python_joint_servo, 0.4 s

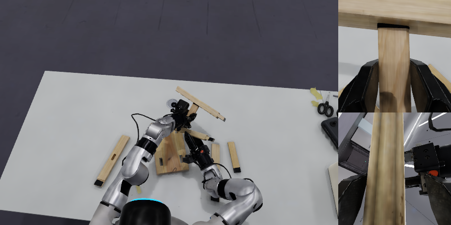R joints -72 -63 117 -17 -18 56 -47, 372 -108 173, 86 49 13, -39 48 79, 58. L joints -97 -5 -44 84 -68 36 -9, 456 -111 185, 62 -59 -51, -56 -79 24, 28. Camera -30 -50 1043, 49 3 -87, 6 -100 0
right.servo_j([-1.253, -1.092, 2.035, -0.302, -0.309, 0.976, -0.821])
right.gripper.move(0.058)
left.servo_j([-1.688, -0.085, -0.760, 1.460, -1.188, 0.629, -0.157])
left.gripper.move(0.028)

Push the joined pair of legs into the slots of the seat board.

right.servo_j([-1.123, -1.168, 1.941, -0.432, -0.171, 0.830, -0.925])
left.servo_j([-1.537, 0.083, -0.837, 0.956, -1.161, 0.681, 0.119])
left.gripper.move(0.000)
